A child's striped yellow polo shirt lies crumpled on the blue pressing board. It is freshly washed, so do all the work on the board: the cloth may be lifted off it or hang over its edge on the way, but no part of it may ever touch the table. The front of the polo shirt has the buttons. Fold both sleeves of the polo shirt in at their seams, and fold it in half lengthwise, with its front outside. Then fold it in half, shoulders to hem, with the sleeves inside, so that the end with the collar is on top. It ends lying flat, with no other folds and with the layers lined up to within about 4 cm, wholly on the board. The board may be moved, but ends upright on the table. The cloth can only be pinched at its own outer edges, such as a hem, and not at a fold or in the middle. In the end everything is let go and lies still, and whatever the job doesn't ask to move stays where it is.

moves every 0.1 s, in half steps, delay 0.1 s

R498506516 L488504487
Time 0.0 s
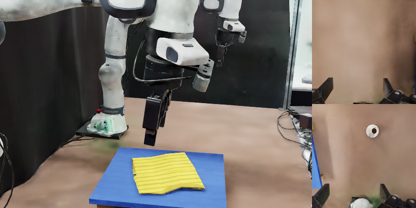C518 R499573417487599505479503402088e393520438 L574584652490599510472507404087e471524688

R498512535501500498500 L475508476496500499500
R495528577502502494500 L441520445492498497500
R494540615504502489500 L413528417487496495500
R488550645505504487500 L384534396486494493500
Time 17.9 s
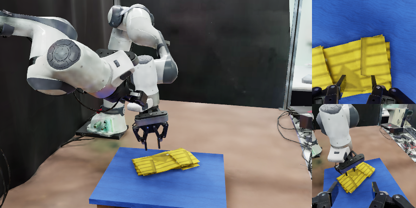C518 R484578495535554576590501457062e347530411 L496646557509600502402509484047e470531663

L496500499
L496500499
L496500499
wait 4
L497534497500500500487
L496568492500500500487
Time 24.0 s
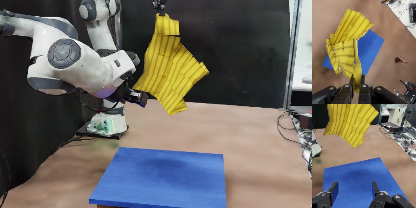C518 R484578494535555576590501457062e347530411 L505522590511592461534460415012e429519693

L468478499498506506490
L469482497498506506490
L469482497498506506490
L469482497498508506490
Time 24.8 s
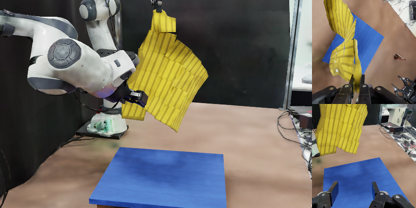C518 R484578494535555576590501457062e347530411 L501518590508591460535460416012e429519693

hold
hold
L504502501
hold
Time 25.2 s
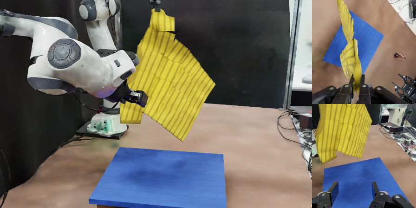C518 R484578494535555576590501457062e347530411 L500518590507591460534460415012e429519693

hold
hold
hold
hold
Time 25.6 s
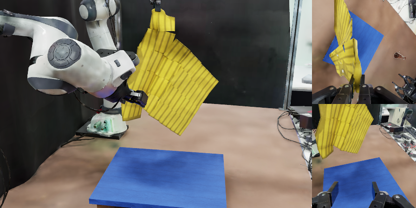C518 R484578494535555576590501457062e347530411 L501518590507591460533460415012e429519693

hold
hold
hold
hold
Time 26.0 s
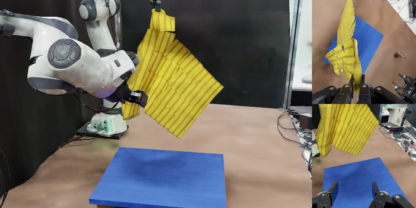C518 R484578494535555576590501457062e347530411 L501518590507591460533460415012e429519693

hold
hold
hold
hold
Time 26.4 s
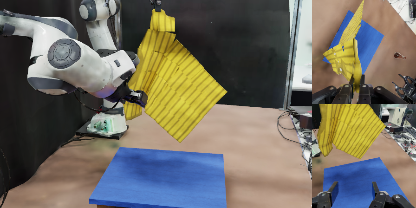C518 R484578494535555576590501457062e347530411 L501518590507591460533460415012e429519693

hold
hold
hold
hold
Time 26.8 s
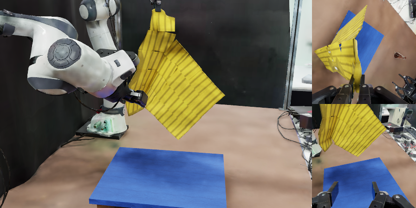C518 R484578494535555576590501457062e347530411 L501518590507591460533460415012e429519693

hold
hold
hold
hold
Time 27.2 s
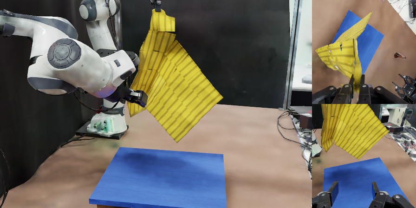C518 R484578494535555576590501457062e347530411 L501518590507591460533460415012e429519693

hold
hold
hold
hold
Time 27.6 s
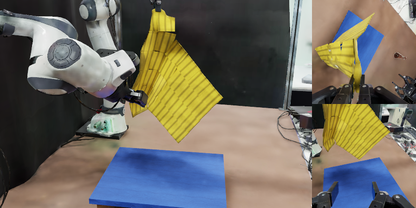C518 R484578494535555576590501457062e347530411 L501518590507591460533460415012e429519693

hold
hold
hold
hold
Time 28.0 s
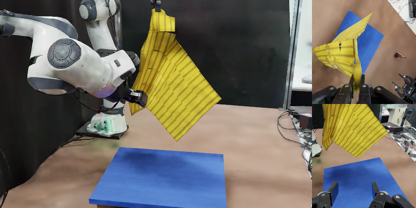C518 R484578494535555576590501457062e347530411 L501518590507591460533460415012e429519693

hold
hold
hold
hold
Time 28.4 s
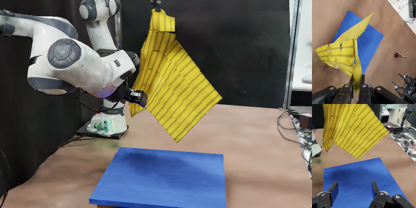C518 R484578494535555576590501457062e347530411 L501518590507591460533460415012e429519693

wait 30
L500500500501502498490
L500500500501506496490
R504500501500498500500 L500500500501514492490
R508500503500496500500 L502500501502520490490
R527498514497484501500 L504500501504530484490
R548496526494472500500 L505502504504536482490
R583494547492456499500 L505502504506546479490
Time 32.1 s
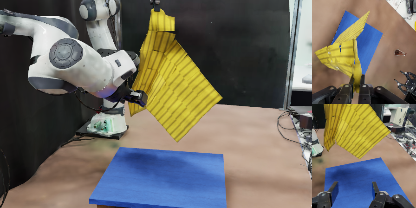C518 R484578495532555577592502460062e350529412 L500518589507591459524459412012e429519693

R613494564490442498500 L507502505507552475490
R625510584490440498500 L508502503506558472490
R630524598491444497500 L508504501506562470490
R610536606493458495500 L508504501507564469490
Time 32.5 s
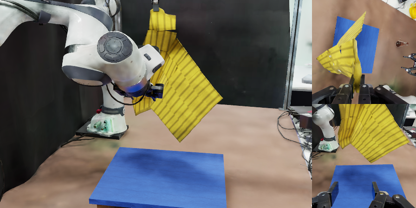C518 R493576501511556582599502486062e369523417 L500518590507591459498459409012e429519694

R589544607495468496500 L510504502507566469490
R562538586496482494500 L508504501507564469490
R541526564498490495500 L508502501506562470490
R526510539501496496500 L508502501507556475490
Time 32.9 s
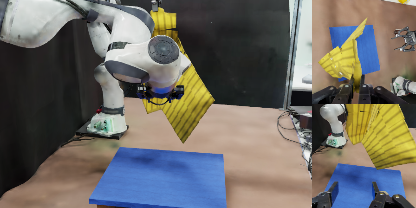C518 R503583514498559581600502501062e388520434 L500518590507591459465464414012e430519695

R515496523503498497500 L508502501506550477490
R512490515506498496500 L508502501506542479490
R510490514506498496500 L508502501504536482490
R510492514505498498500 L508502501505530485490
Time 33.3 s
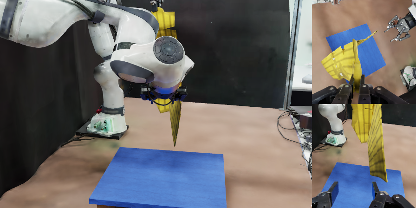C518 R504584516498560580600501502062e391520437 L500518590507591459443470424012e431519696

R509494516 L508504503504524489490
R508496513 L508504501503516491490
R507500511 L508502501502510494490
R504502506 L508502501504508495490
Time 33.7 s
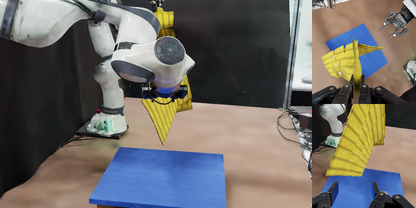C518 R505583517498558581600500503062e391520438 L500518590507591459434473429012e431519696

R503502503 L508502503503506497490
L508502503503506497490
L506502502
L504500501
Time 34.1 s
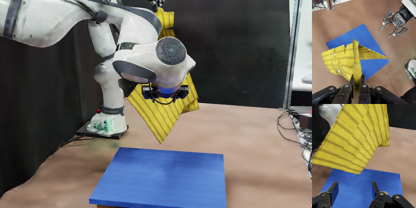C518 R506584518497558581600500503062e392520439 L500518590507591459433475431012e431519696

hold
hold
hold
L500496500
